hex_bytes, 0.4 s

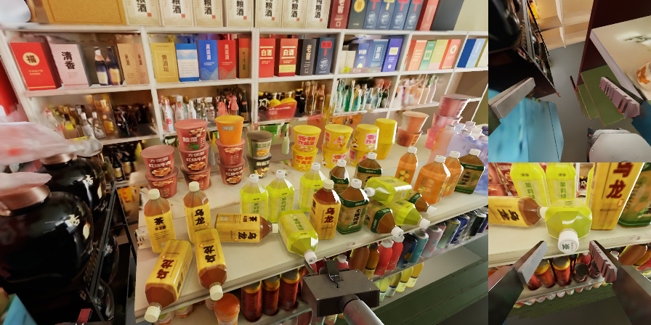R 199 541 444, -15 31 94, 99 0 16, 50. L -455 764 417, -5 68 73, 100 2 5, 78. Base. Camera 604, 0 46 89, 100 0 0

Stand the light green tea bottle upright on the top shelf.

7B180D9877E28008048DC800800800800800800011800800800
